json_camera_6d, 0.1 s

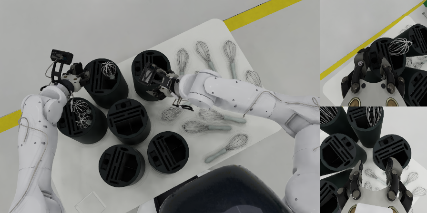R -25 -83 1006, -65 -13 75, 39 -90 18, 68. L -275 -133 1042, 33 -58 75, 94 21 -26, 21. Camera 1227, 0 -21 -98
{"right": {"position": [-0.025, -0.083, 1.006], "rotation": [-0.652, -0.409, -0.638, 0.391, -0.903, 0.179], "gripper": 0.068}, "left": {"position": [-0.275, -0.133, 1.042], "rotation": [0.010, -0.790, -0.614, 0.942, 0.213, -0.258], "gripper": 0.021}}

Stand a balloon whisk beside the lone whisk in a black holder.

{"right": {"position": [0.006, -0.075, 1.015], "rotation": [-0.729, -0.392, -0.561, 0.372, -0.915, 0.156], "gripper": 0.068}, "left": {"position": [-0.275, -0.130, 1.046], "rotation": [0.014, -0.796, -0.605, 0.943, 0.211, -0.257], "gripper": 0.021}}
